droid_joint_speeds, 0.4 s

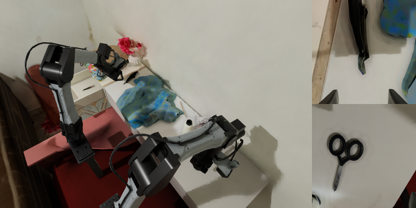R joints -6 113 96 -74 -6 72, 373 -231 228, -1 10 -100, -98 -22 -2, 84. L joints 38 104 67 -24 15 22, 365 436 189, 52 7 -85, 19 -98 4, 43. Camera 47 -360 935, 38 51 -77, 80 -60 0

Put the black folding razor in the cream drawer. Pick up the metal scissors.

[-0.01, 0.15, 0.06, 0.03, -0.07, 0.27, 0.16, -0.10, 0.08, 0.13, -0.06, -0.10, -0.13, 0.56]
